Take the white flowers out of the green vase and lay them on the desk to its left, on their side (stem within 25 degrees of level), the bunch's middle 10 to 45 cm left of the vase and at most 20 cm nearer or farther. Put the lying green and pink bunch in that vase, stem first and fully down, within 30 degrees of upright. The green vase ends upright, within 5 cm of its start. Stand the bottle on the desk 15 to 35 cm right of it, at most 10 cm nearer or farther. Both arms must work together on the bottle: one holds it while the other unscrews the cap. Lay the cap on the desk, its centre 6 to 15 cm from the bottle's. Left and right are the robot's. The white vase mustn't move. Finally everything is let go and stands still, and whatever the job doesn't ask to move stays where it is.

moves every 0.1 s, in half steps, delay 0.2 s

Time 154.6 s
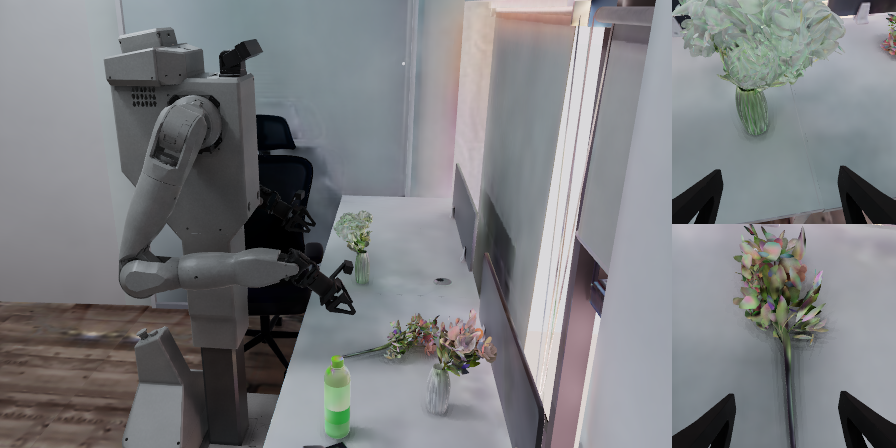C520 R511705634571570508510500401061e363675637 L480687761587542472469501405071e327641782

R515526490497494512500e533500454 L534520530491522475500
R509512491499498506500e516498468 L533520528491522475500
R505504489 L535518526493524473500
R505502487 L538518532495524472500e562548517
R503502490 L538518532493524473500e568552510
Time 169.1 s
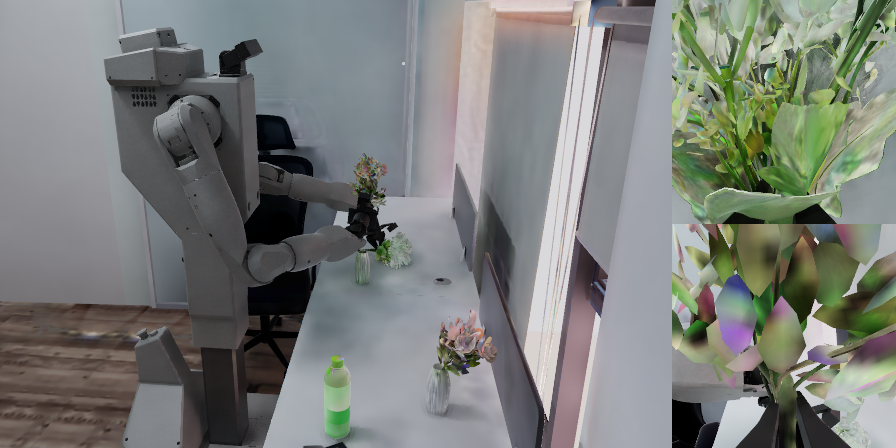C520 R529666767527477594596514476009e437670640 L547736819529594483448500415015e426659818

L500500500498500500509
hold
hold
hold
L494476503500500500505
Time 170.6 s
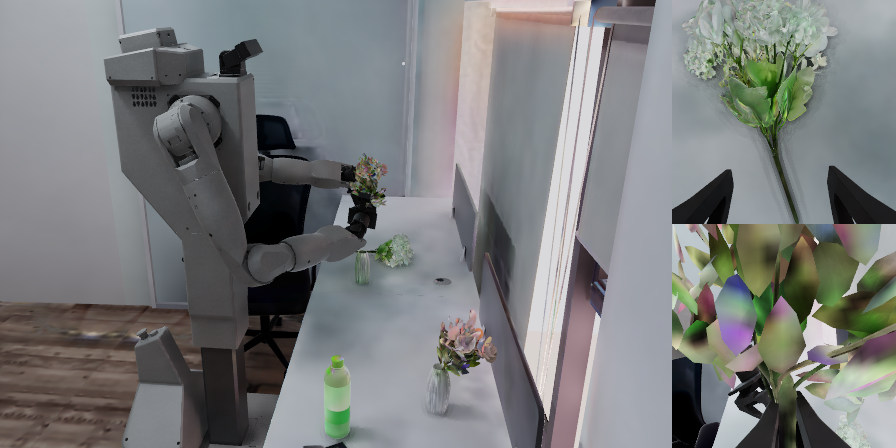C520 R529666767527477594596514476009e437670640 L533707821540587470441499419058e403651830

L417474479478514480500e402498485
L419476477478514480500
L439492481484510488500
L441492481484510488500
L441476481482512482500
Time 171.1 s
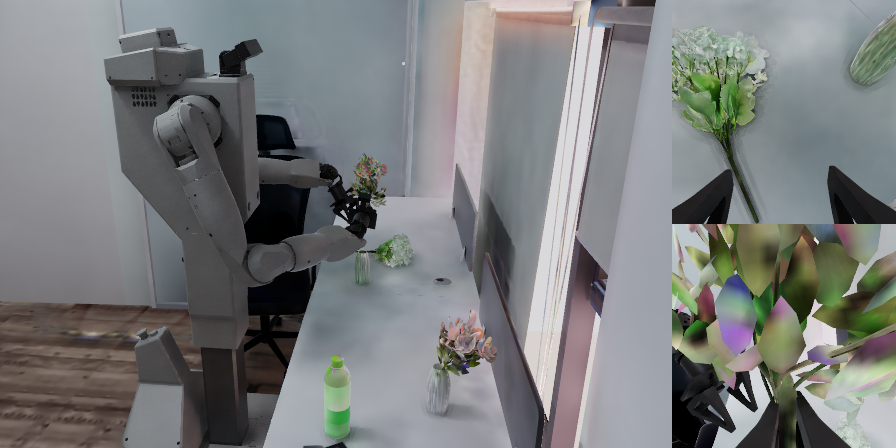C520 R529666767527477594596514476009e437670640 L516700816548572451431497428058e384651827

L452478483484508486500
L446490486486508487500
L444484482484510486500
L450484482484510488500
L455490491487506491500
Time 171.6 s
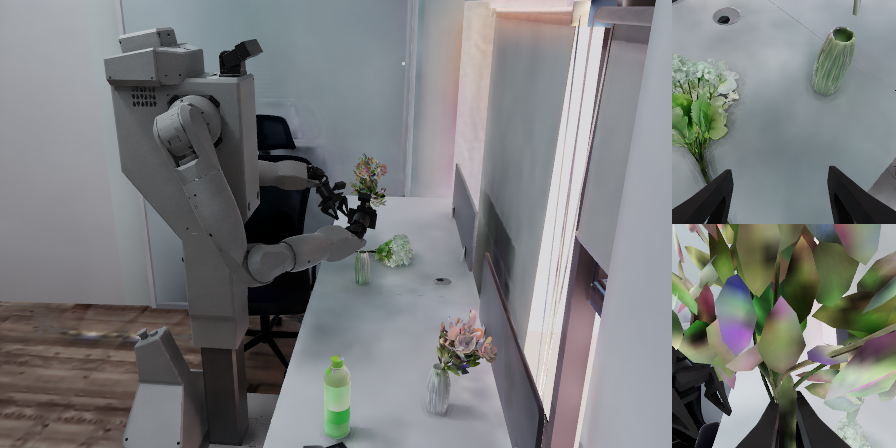C520 R529666767527477594596514476009e437670640 L505694811552557437423498436058e372651823

L465488490489506489500
L469486494491506491500
L475488495493504493500
L477494495493504495500e485512476
L483496496496502496500e491514475
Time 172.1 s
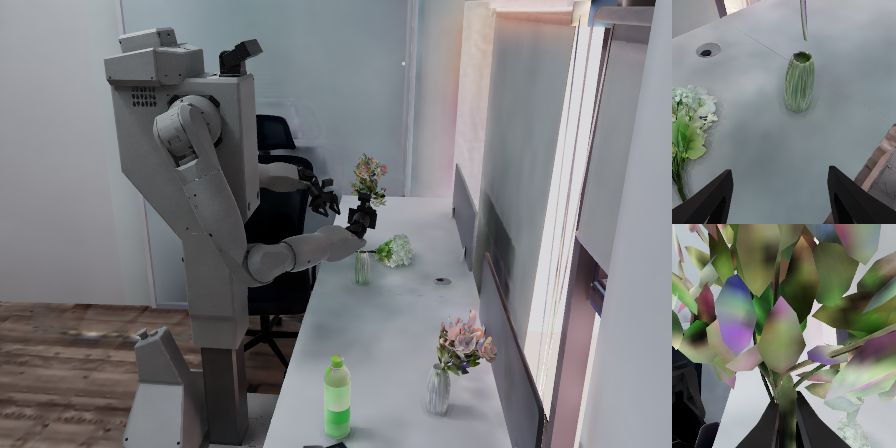C520 R529666767527477594596514476009e437670640 L497691809553547429420499440058e365652818

L487496495496500496500
L489494495495502495500
L488490497495504495500
L486490498496502496500
L492496499e496508484
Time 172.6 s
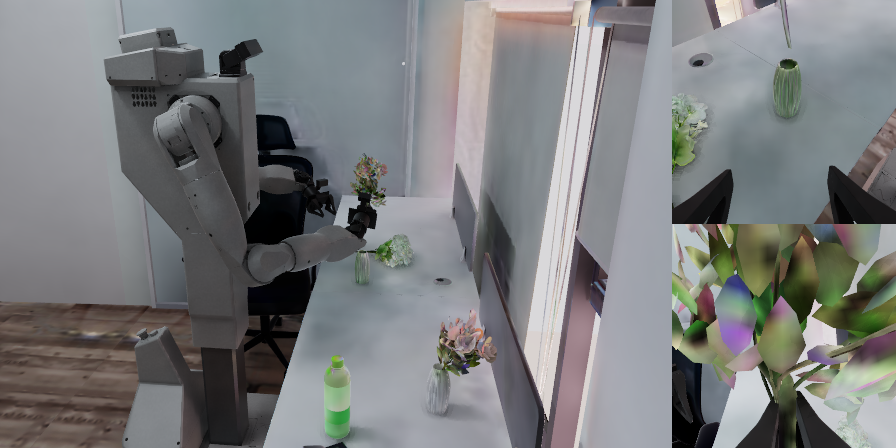C520 R529666767527477594596514476009e437670640 L494689808552542426419500442058e363653814

L494500499e498508486
hold
hold
hold
hold
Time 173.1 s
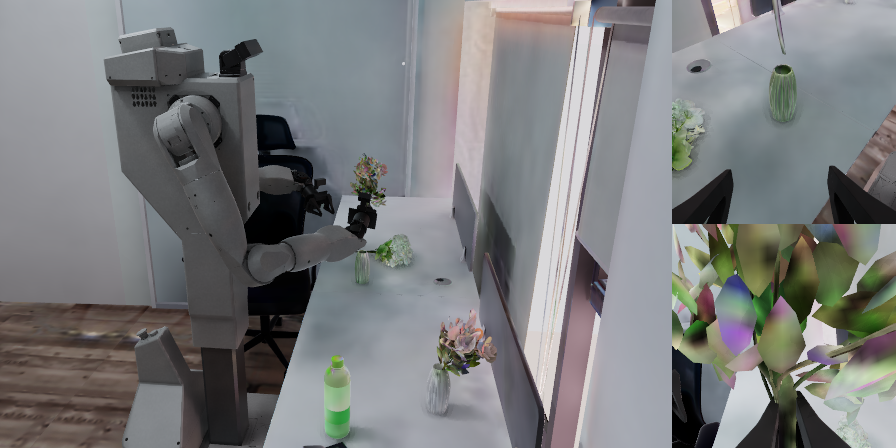C520 R529666767527477594596514476009e437670640 L492689808553541426419499442058e362654812

R503514494
R507530489
R509542487500500498491
R509544487
R501542492500500496491
R494542497
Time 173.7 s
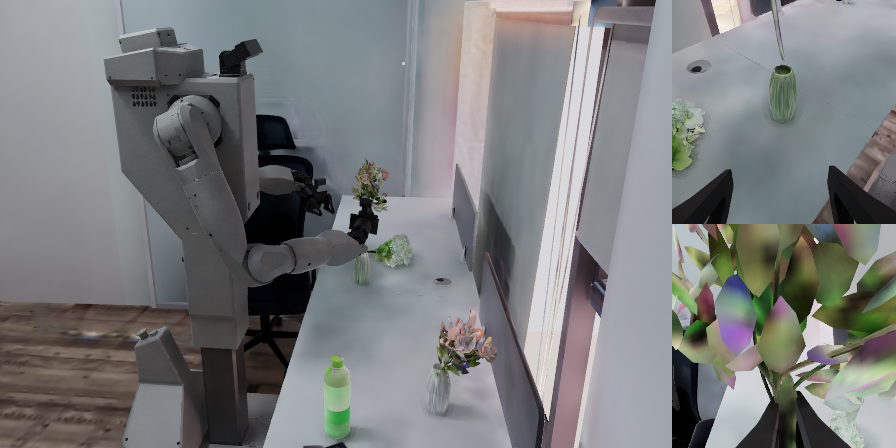C520 R531673764527477593596513475009e437670640 L492689808553541426419499442058e362654812

R486546502500498496491
R483548506499498494491
R479564507499500492491
R476572505499500492491
R482556504
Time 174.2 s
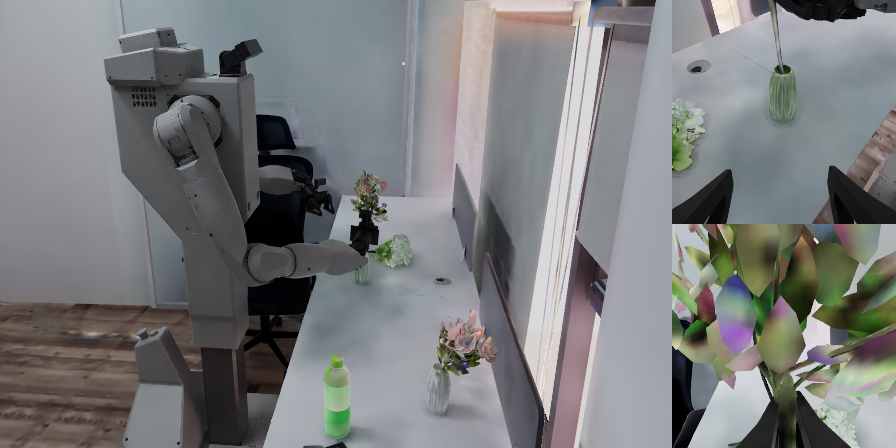C520 R530683763526475593596507475009e437671642 L492689808553541426419499442058e362654812

R486546504e487508526
R490540503500498498491e489506527
R493534507
R491534507
R491526505
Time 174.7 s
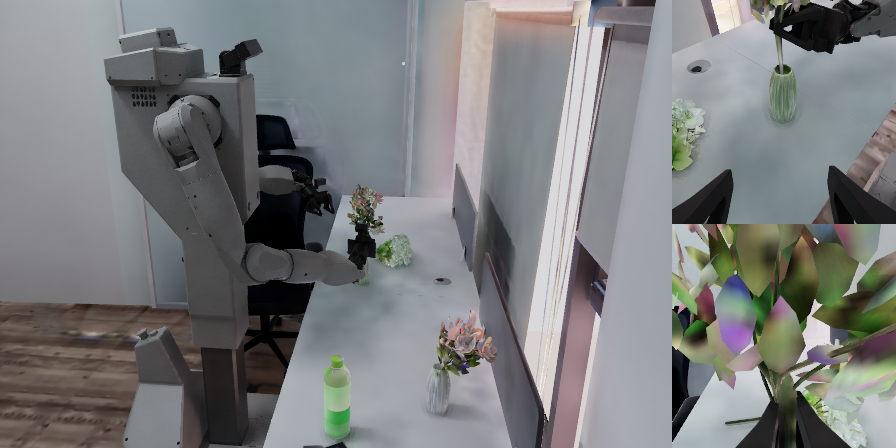C520 R529694763526475593597504475009e435672647 L492689808553541426419499442058e362654812

R491522505
R491520505500498498491
R491520505
R491520505
R493518505
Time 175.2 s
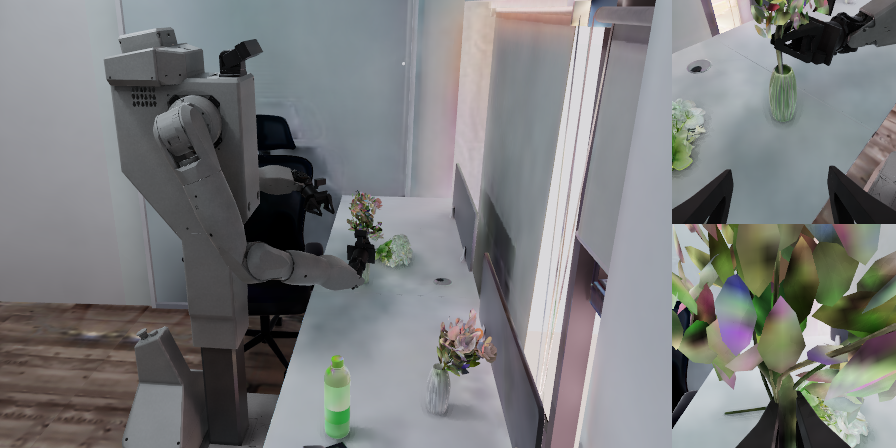C520 R528699763525475594597504475009e435672649 L492689808553541426419499442058e362654812

R493512505
R495506505
R494502503
R494502503
R494502503
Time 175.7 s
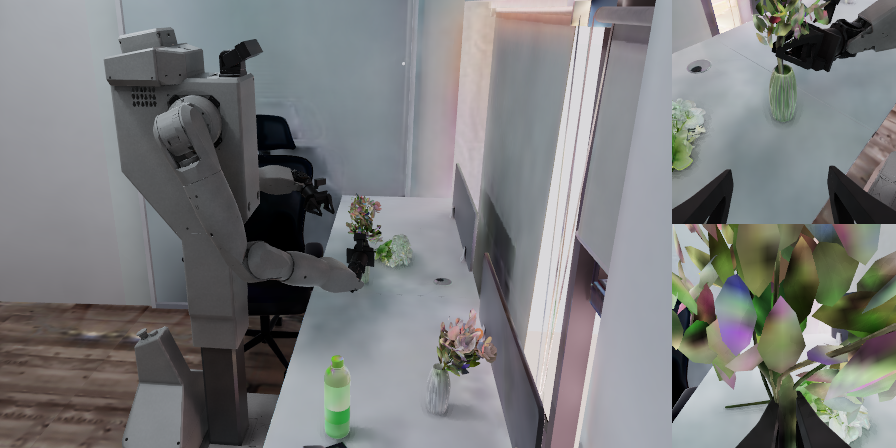C520 R527701764525475594597503475009e435672651 L492689808553541426419499442058e362654812

R494502503
R496502502
R496502502
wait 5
R500500500500500500540
R500500500500500500540
R500500500500500500534
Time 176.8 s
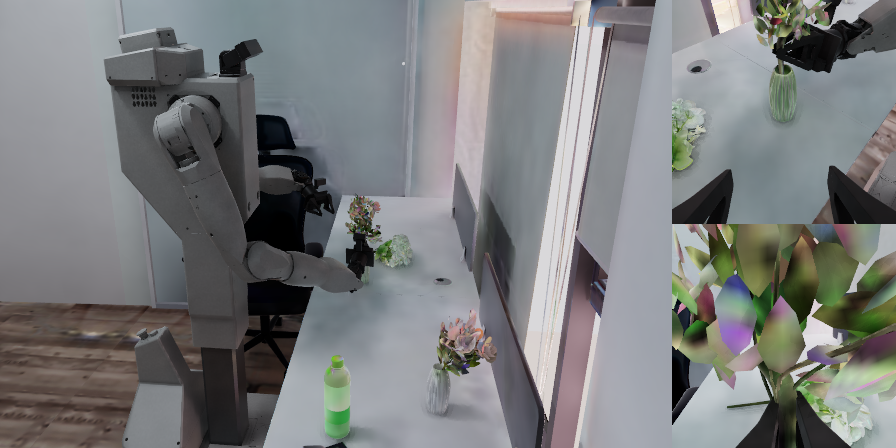C520 R527702764525475594597504475016e435672651 L492689808553541426419499442058e362654812

R500500500500502500513
hold
hold
hold
hold
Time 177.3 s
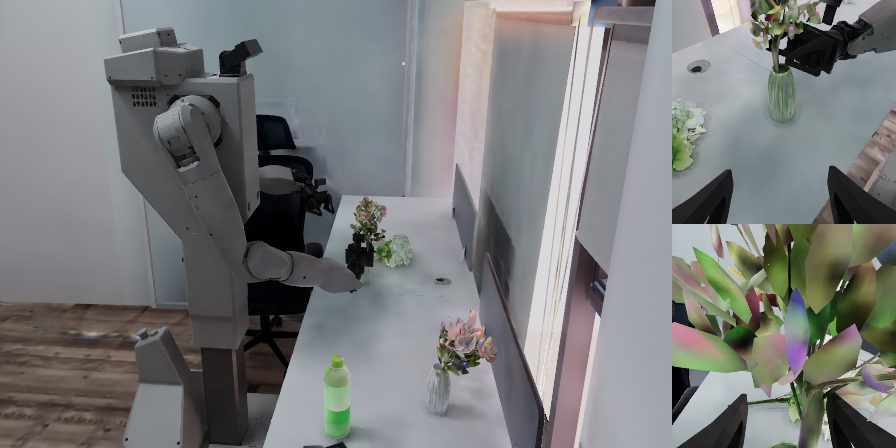C520 R526702764525475594597504475049e434672650 L492689808553541426419499442058e362654812

R497500474
R490500451
R480500432
R482510414
R482510412 Le505510487
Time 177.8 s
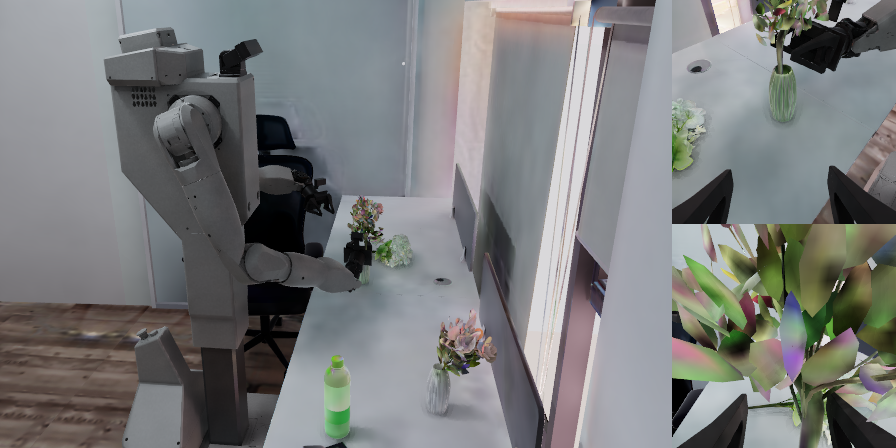C520 R524700760524474593597503476049e432673646 L492689808553541426419499442058e362655812

R487508443e470506465 Le504512485
R484504450500502500500e464508470 L502490496501502494500
R480502446500506502500 L494486485503506494500
R469502437498506502500 L492482483507510491500
R480510446498506502500 L493490489505506495500
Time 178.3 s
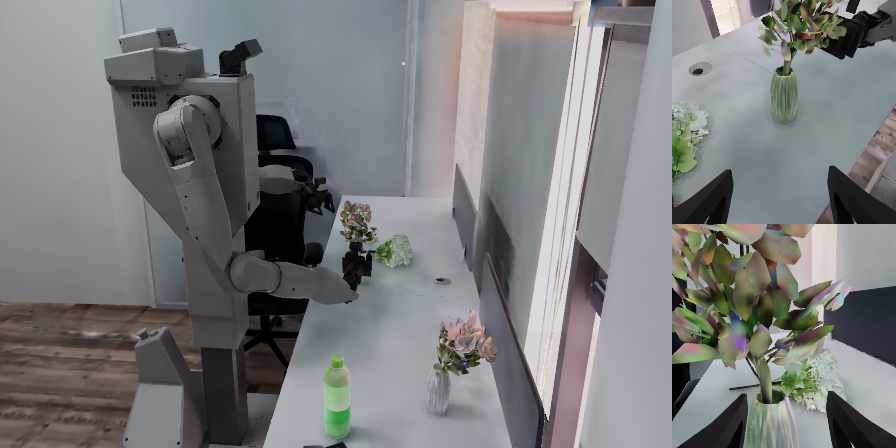C520 R521700743526474593596503473049e424674633 L493687807553540425418502443058e362655811

R485514437496510504506 L488486487507508493500
R486506433496516504506 L486476480511512489500e492506485
R475502426496518502500 L485466472512516484500e492506483
R476508450496510502500 L490478479507510491500
R477514444496512504500e446500468 L490480479507510491500
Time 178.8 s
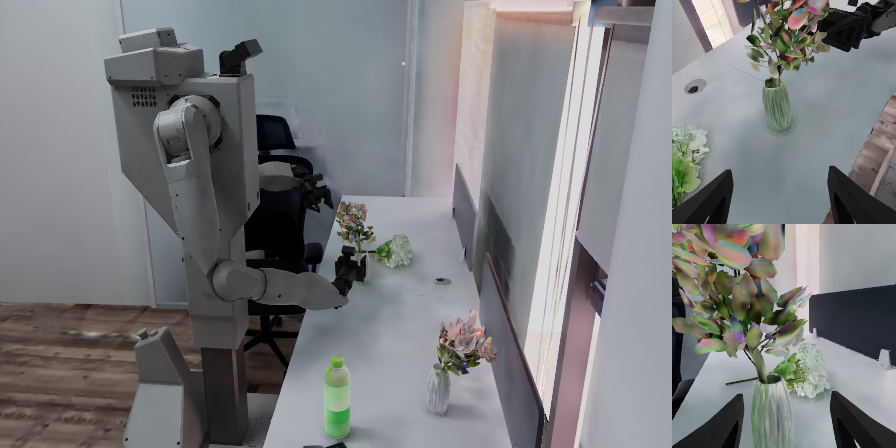C520 R518700729537476590593504463054e414675623 L490682803549542424414514452058e361655810

R482508436496518504500e438498465 L487474475513512486500
R477502426496522504500 L485468472514516484500
R469510455496510504500 L488478481509510491500e498510482
R474514447496512504508 L488480481509510491500e499514478
R482508436496518504508 L489474477511510487500
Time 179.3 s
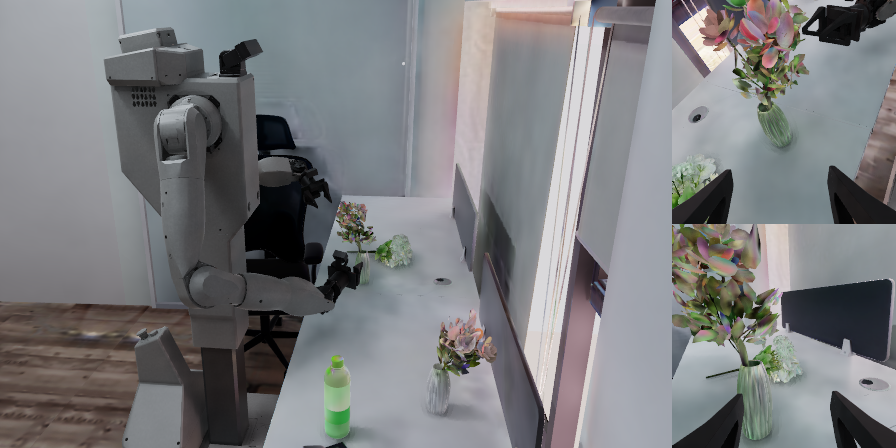C520 R513702714549480585587506451054e401674613 L488675796545543422411527463058e359655809

R481500426496522504505 L488466469512516484500
R478506450496512502500 L490476481509510491500
R474512449495512505500 L490480485511510491500
R481506438495518505500 L488476479513512486500e497504490
R476500428496522504500e435484475 L485470474512516484500e497504490
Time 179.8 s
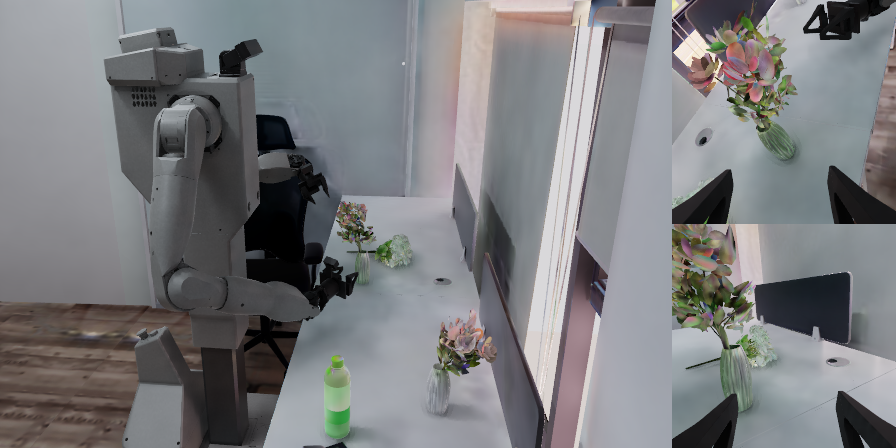C520 R510705700562484577579507438061e390671605 L486669791544544421412539473058e358656807

R476508452496512504500e452490485 L492476481509510489500
R474512451496514504508 L493482479509510491500
R476508446496516504508 L493478473511512489500
R476504428496520504505 L492474467512516484500
R478508448496512504500 L495480476509510489500
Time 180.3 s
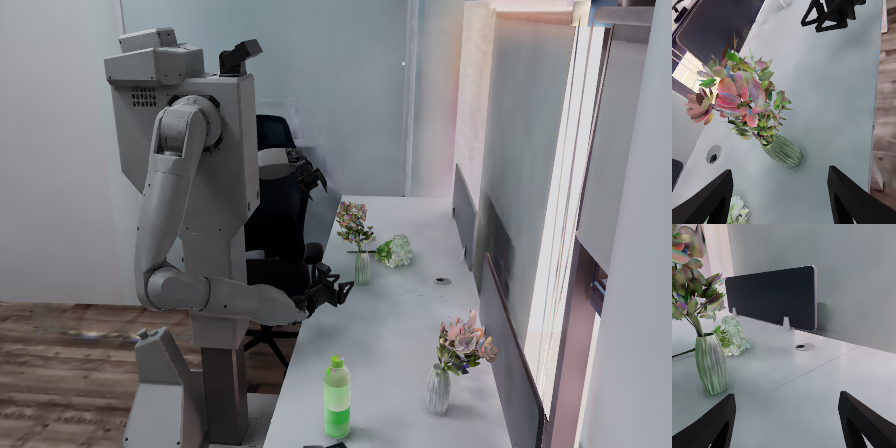C520 R507704686574487566567508426067e380667600 L484663786540546421415550486058e358656807

R478508448496514504500 L497486476509510491500
R479502440496518502500 L498482468513514486500
R476500430496520502500 L502478462514516484500
R477506456496512504500 L503482471509510489500
R478510450496512504508e463484492 L505486471509510489500
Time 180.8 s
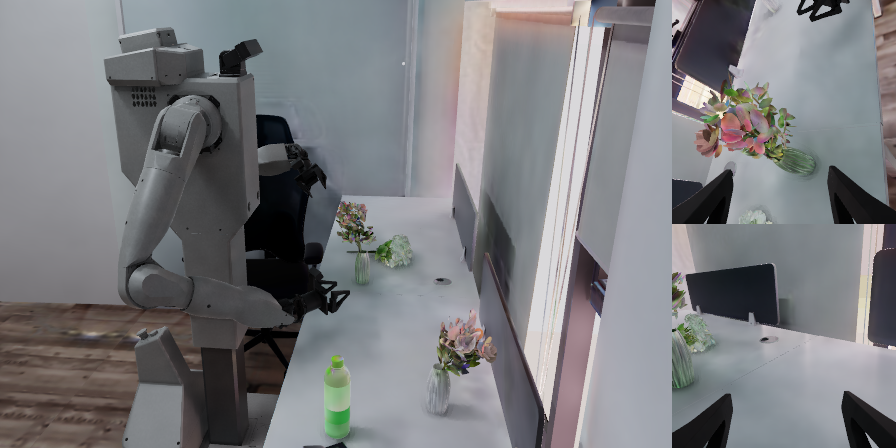C520 R503704671584491554554507416068e370663596 L484657778537549421420560500058e359656807

R481502440496516502508e457482493 L506486465511514487500
R479502426496522504505 L509482455512516484500
R477506460498512504500 L508482469509512489500
R473508461498512504505 L510488469509510489500e520502514
R479502440496518504505 L513490460511514487500
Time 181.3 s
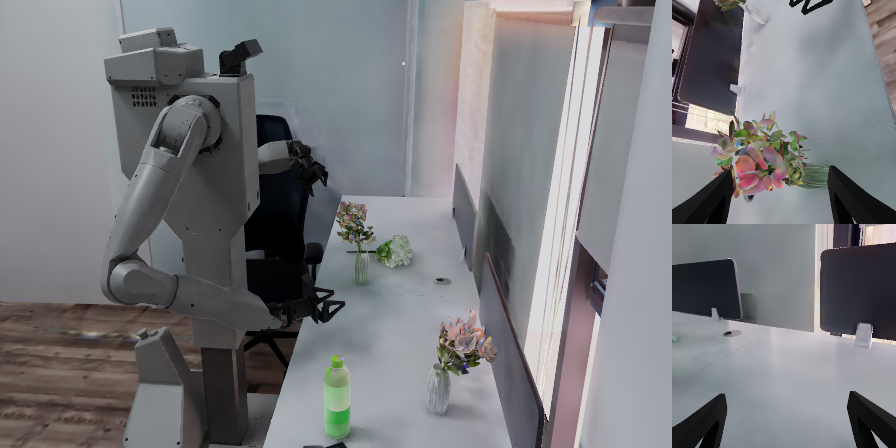C520 R499706656591495542542506410075e362658593 L485653770534551421428568513058e363657808

R479500426496522504500 L515490452512518484500
R480506452496512504500 L512484468509512487500
R479508454496512504500 L516488468509510487500
R479502442496518502500 L517492456511512487500
R476502428496522502500e462480500 L520490445512516484500
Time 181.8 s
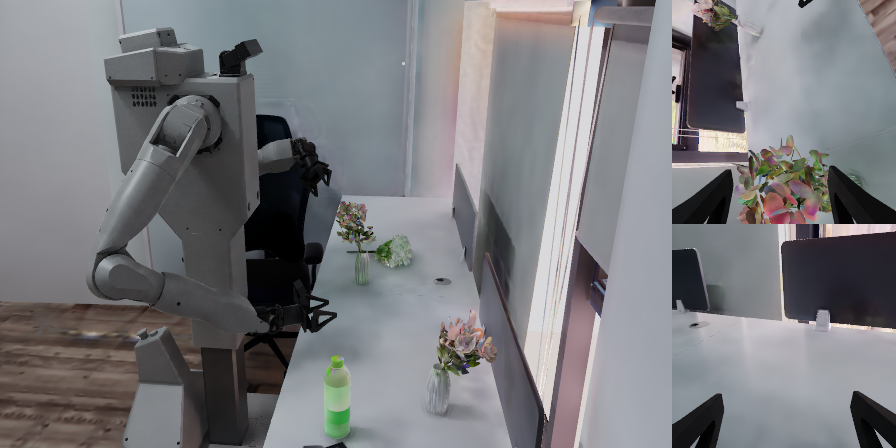C520 R495707643596499529529505404079e355654590 L488651761531554421437573525058e370659811

R481506454498512504500 L516484466507512487500
R481508456498512504505 L516486468509512487500
R482506446498516504505 L517492458510514485500
R480506428498522504500 L522490447512516482500
R484506451498514502500 L518484466507510487500e541506509
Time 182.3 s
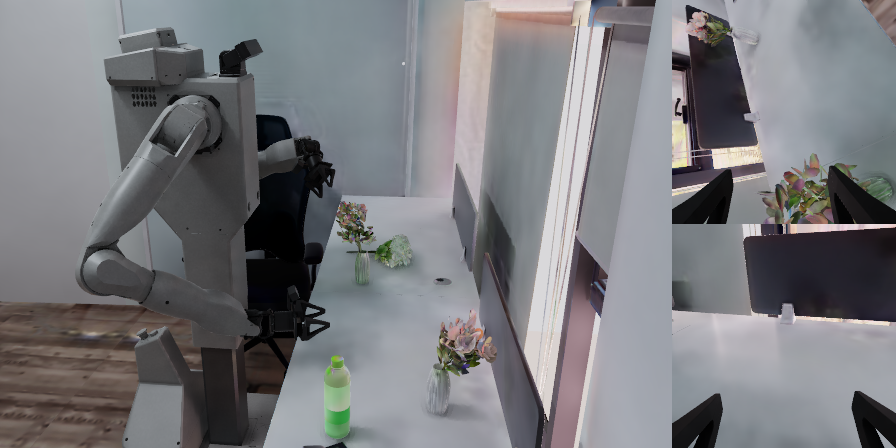C520 R491708628599502514513503401082e350650589 L491651749527557422449577539058e378661812

R485508455498512502500 L518486468509510487500e542502513
R485510441498516502500 L517494458511514487500
R481512424498522504500e474496515 L522490447512516482500
R486510449498514504500e480500516 L518484468507510487500
R484514451500516504505 L519486470509510487500e547502507
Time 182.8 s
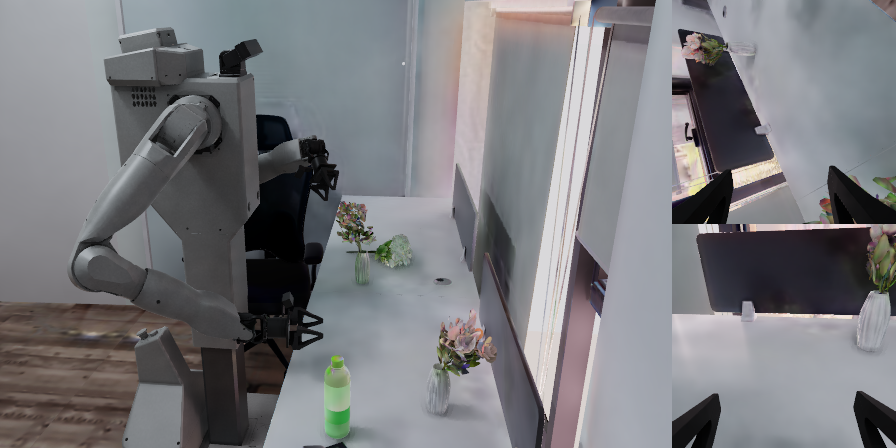C520 R488708613600503499499501400083e346648590 L495648738524559423463579549058e390663813

R482520450500518504505 L517490458511514487500
R482520430498522502500 L524488447512516482500
R490514445498514502500 L523484471508508485500
R492512449500514502500 L521486469509510487500e551498506
R491514439500518502500 L517492458511514487500e561496507
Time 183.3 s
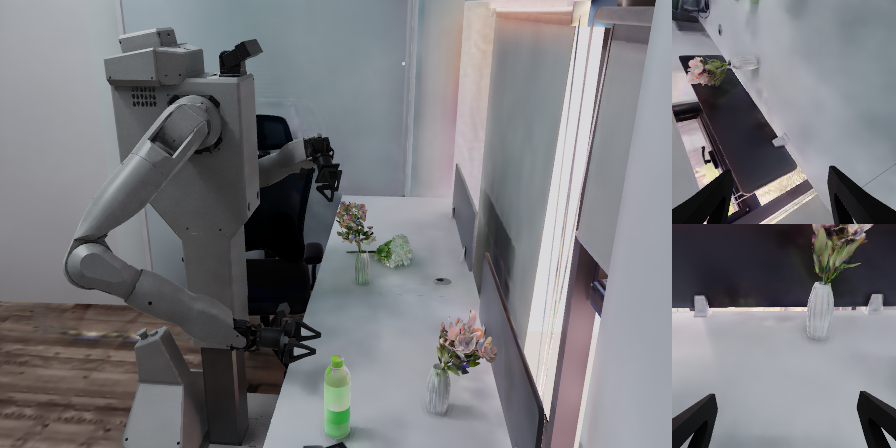C520 R485711598599505484484500401087e343648592 L499645728523562425479579558058e403664813

R490518429500520500500 L522488447512518482500
R490516449500514500500e494510519 L525484471508508485500
R492516451500514502500e497514523 L525486471507508487500
R493518440502518502500 L521492457509512487500e564492501
R492522430502520500500 L524488445510516483500e580488499
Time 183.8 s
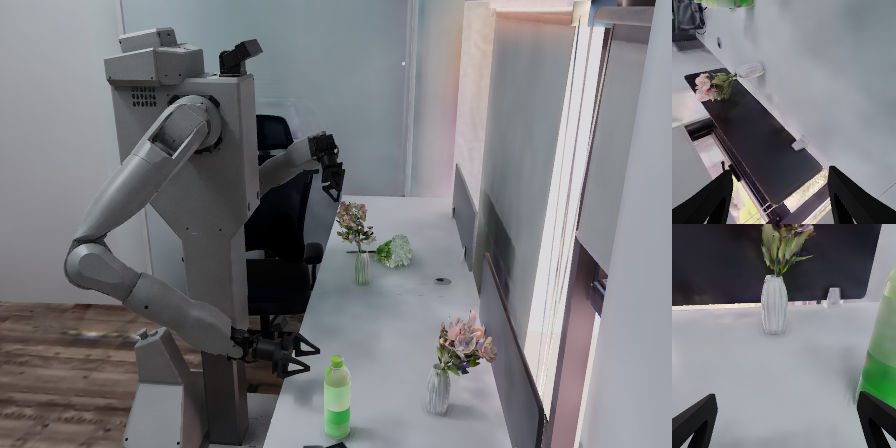C520 R484714584596505471471500404087e342649594 L502643719521565427493576565058e416664813

R494516450500514500500 L525482469508510485500
R499510454500512500500 L526484479509506487500
R501508456500512500500 L521492473509508489500
R501508454500512498500e507520521 L516494468507510489500e552486500
R499508458500512498500e507520523 L517488472505508489500e549480508
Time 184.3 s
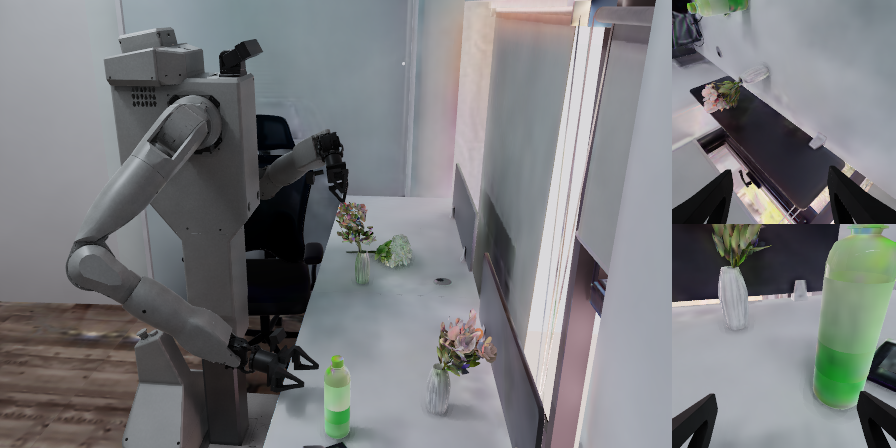C520 R481718572591506460460500408087e343652597 L505642708520568429508571570058e428663812

R499510474502510500500 L516490484507504491500
R501508488 L515494494505500493500
R502504486500504500500 L511494493503502494500
R502504482 L507498489e526482513
R502504482500504500500 L509498487504502498500e528478519
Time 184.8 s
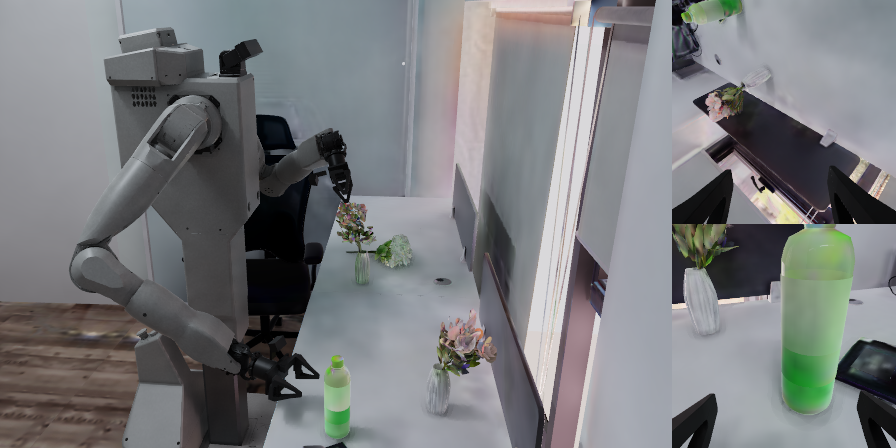C520 R481719565589505454454500411087e344654600 L508640704520569430516568571058e437660812

R502504484500506500500e504510514 L513494494505502493500
R502502484e504512516 L516494498505500493500
R502502486502504500500 L511496493502502496500
R501504492 L507496495e515488508
R502502498 L506498497e513486511
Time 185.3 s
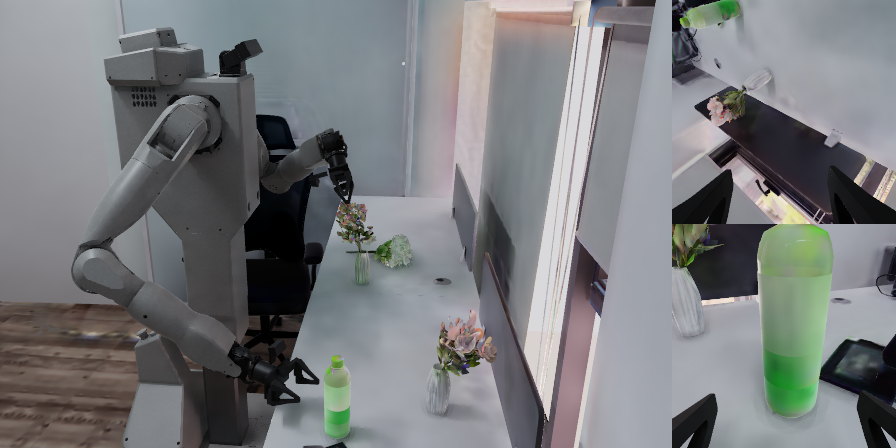C520 R480720560587505450450500413087e345655601 L508640700519569430520567572058e441657813

L504498504
L504500504
L504498502
L506498501
L504498502
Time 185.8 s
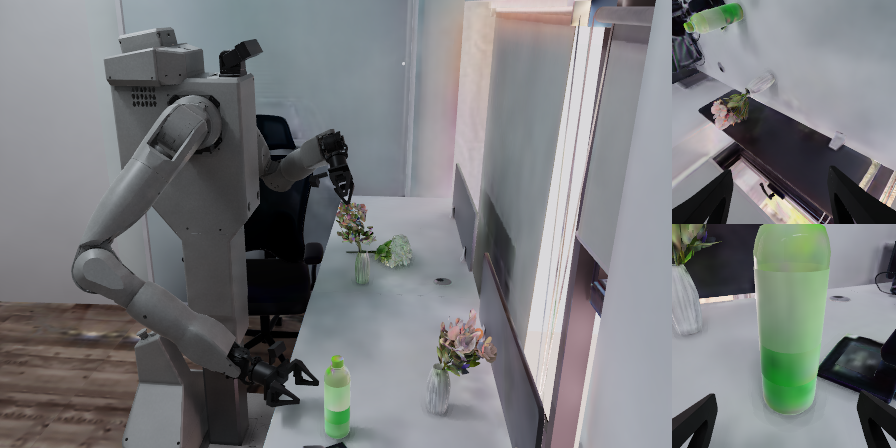C520 R480720560586506450450500413087e345656601 L508641700519569430520567572058e442656814

hold
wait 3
R516502486
R533502472
R554500460
R558498461
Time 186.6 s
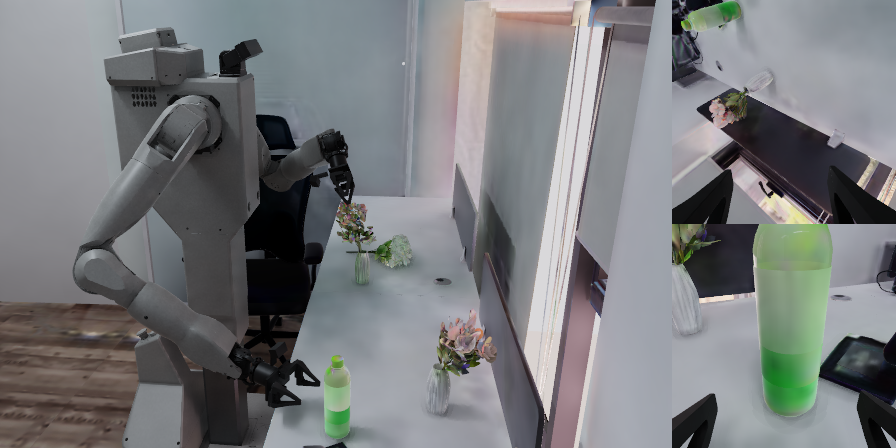C520 R483721558586506450450501414087e348657601 L508640700519569431520566572058e442656814

R554496464
R543496471
R534498480
R526500485e525512503
R521500488e519510504
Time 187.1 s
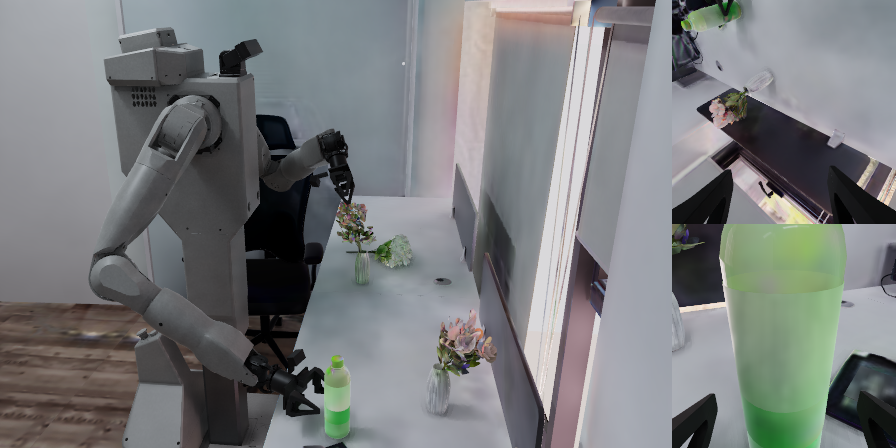C520 R494721550586505449449501414087e357660599 L508640700519569431520566572058e442656814

R515500490
R513502492
R513502492
R513502490
R513502492
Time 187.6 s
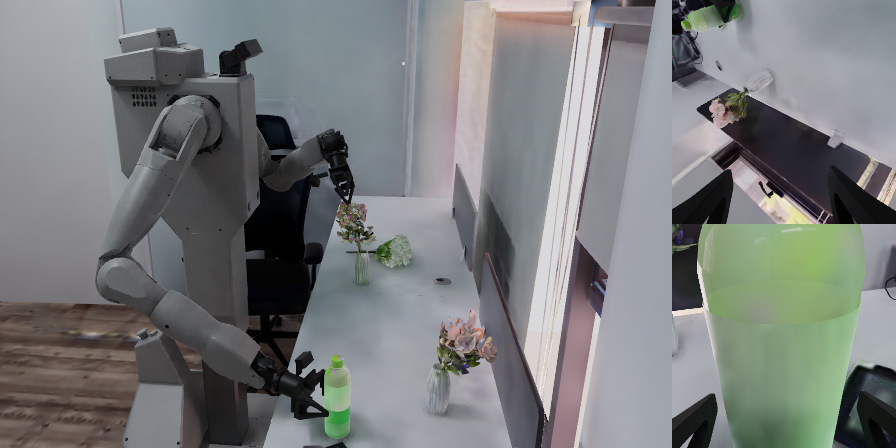C520 R499720547586505450450500414087e361662598 L508640700519569431520566572058e442656814

R509502495
R504500498498500500460
R500502500498500500460
R498502500498500500460
R498504500500500500460
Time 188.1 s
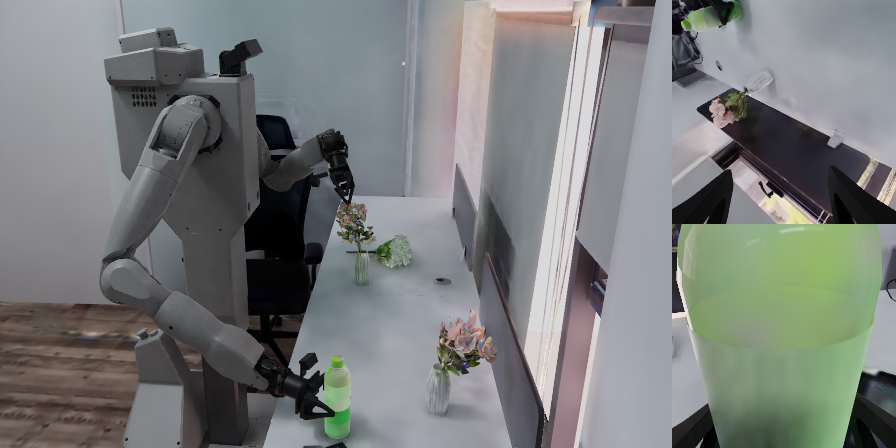C520 R501720546586505450450500413059e363662598 L508640700519569431520566572058e442656814

R498504500500500500460
R498502500500502502460
hold
hold
hold
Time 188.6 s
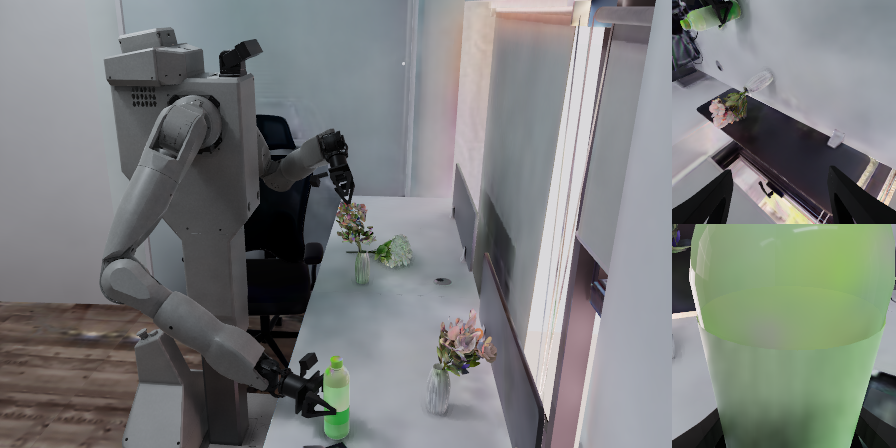C520 R501720546586505450450500414059e363662598 L508640700519569431520566572058e442656814

hold
R501478508 L504506496504506496500
R504456514 L507512491505512491500
R510444537496496498490 L513516488507520487500
R514442551494492497490 L512520482507524487500e535468520
R515450543494492499490 L512518484505520489500e538458532
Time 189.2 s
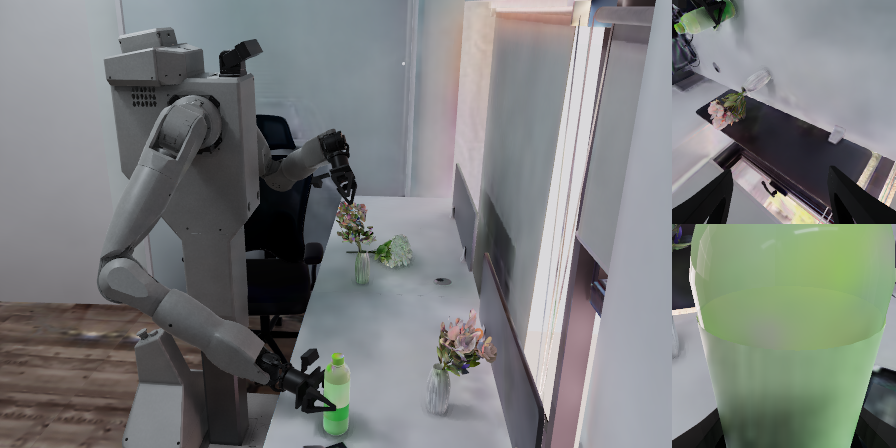C520 R501717551586507449449500414059e361661598 L510642700519571432529562573058e445655814

R518468552492492499490 L518512498507516487500
R521480562490490499490 L525512503508516485500
R525488574490488499490 L513520490507520489500e534470514
R518488548494492499490e502508514 L504510485503514494500e535458524
R521482542494494497490e504510516 L512506497505514491500
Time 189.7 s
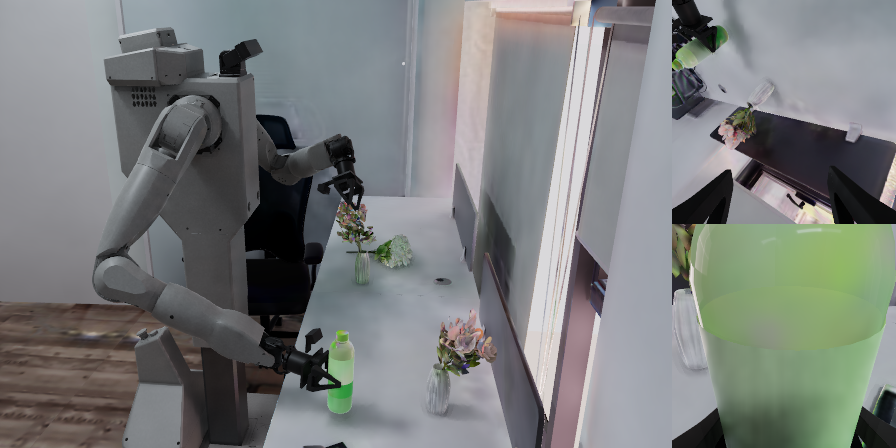C520 R504712565590506456457492410059e359661598 L512647695513572432548556568058e451650817

R524480550492492497490 L527506503506514485500
R528480571490488499490 L517516490507520487500e542454517
R522482550494492499490 L505512489505512493500e541446525
R521482544494494497490 L509508495505514491500e543442525
R522484552492492497490 L526506501506516485500
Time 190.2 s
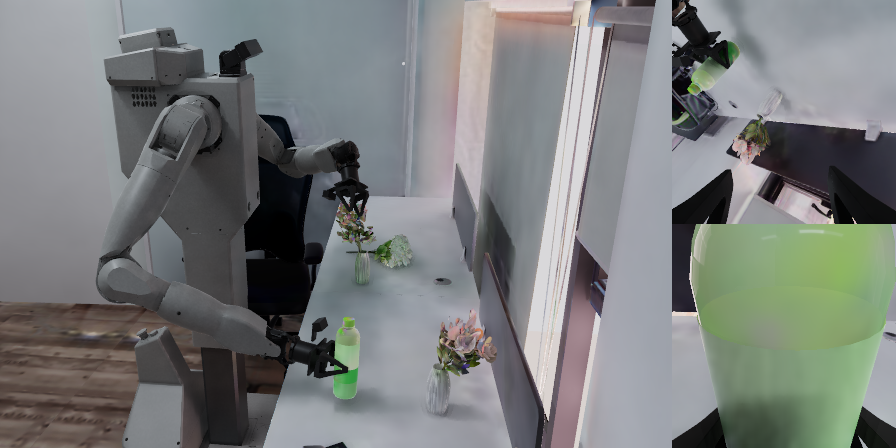C520 R508712579593505463464486408059e360662601 L512652692508574433560550563058e458642820

R528482571490488497490 L528508497508518485500
R522482550496492496490 L516506496505512491500e540446513
R521482546496494498490e508512517 L509508493505514491500e535452510
R522484554492492499490 L519504494505516487500
R528480569490488497490 L523512493508518485500
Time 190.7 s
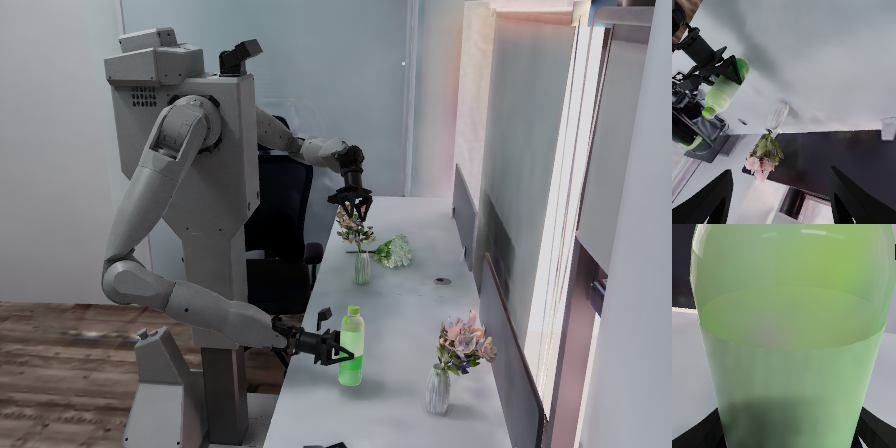C520 R512711591595504469470480407059e361664603 L515654690506576435572541555058e468631823

R522482550496492496490 L513510494505512491500e533454504
R521484546494494497490 L509506493505514491500e532454502
R522484554492492497490 L517502490505516487500
R530480569490488497490 L521510492506518485500
R521482546494492499490 L513510494503512494500e528462495
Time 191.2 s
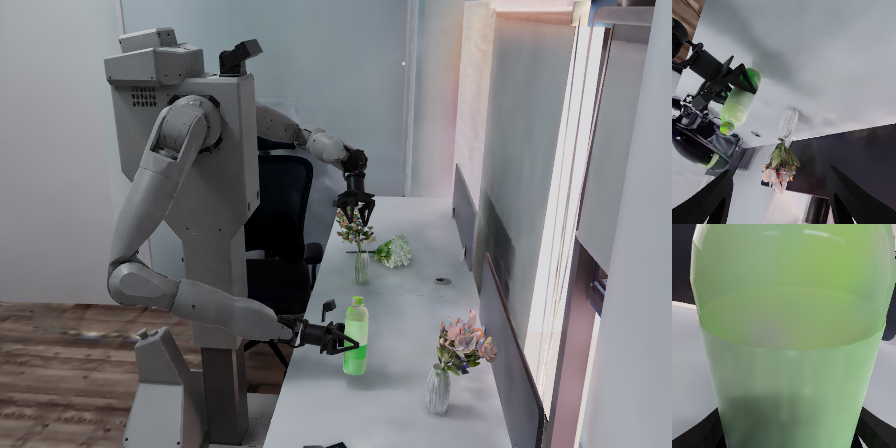C520 R516711605597503475477472407059e363667606 L518657688505579438583531546058e475622823

R521482546496494498490 L505510487503514494500e534452494
R523484556492492499490 L511508489505518489500
R528482571490488497490 L525502487506520483500
R522480550496492496490e512512521 L521500492505510489500e531456488
R521480546496494496490e512512521 L509506487503512494500e535446488
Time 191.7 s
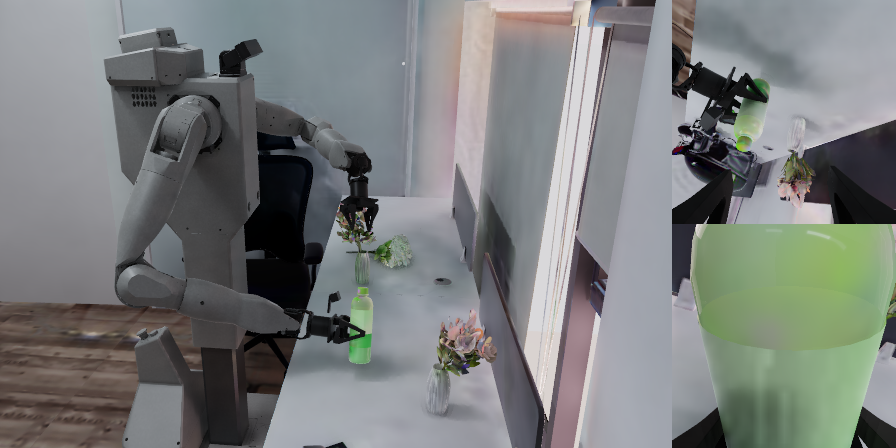C520 R520710620599504484486465407059e367669608 L522661687505581442591520535058e481614821

R522484554494492497490 L509510489505518491500
R526484571492488499490 L524504485506522483500
R521484546494492499490 L518500486503512490500e526466483
R521484544494494497490 L511502487503512492500e526464483
R523484556492492497490 L509510489507518491500
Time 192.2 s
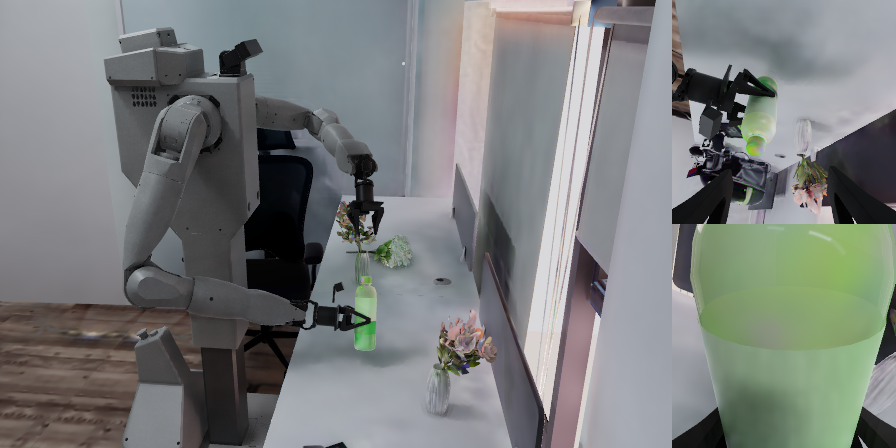C520 R524710634599505491494460408059e371671612 L524664684504583444597511524058e488606817

R530482567492490499490 L514512484506520485500
R522484550496492498490 L513506486503512492500
R519484540496494496490 L505508489504512496500
R516488536494494497490 L503510492503512494500
R521486538494494499490 L511512493505512491500e508500485
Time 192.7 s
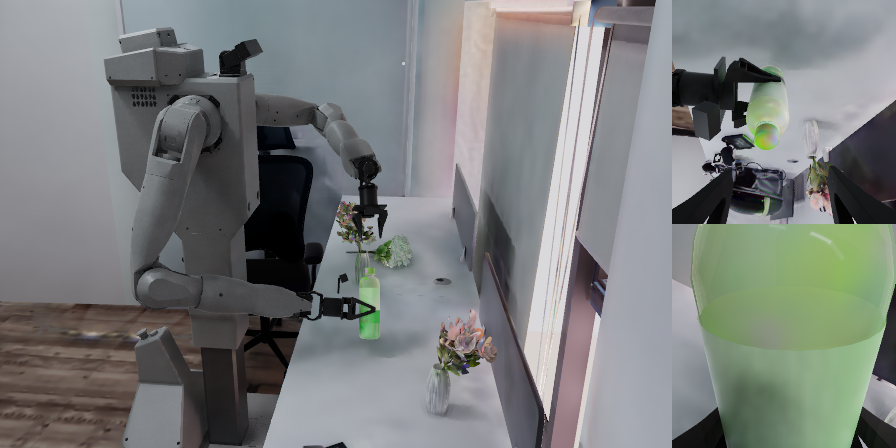C520 R528709647600505497500455411059e375673615 L525666682502585447599504511058e492601813

R520486532496494498490 L505506489504510496500
R516484530498494496490e512508517 L501510492502508498500
R510488519e506506515 L500506496
R506492517 L502506498502504498500
R508492513498498498490 L502506498502504498500
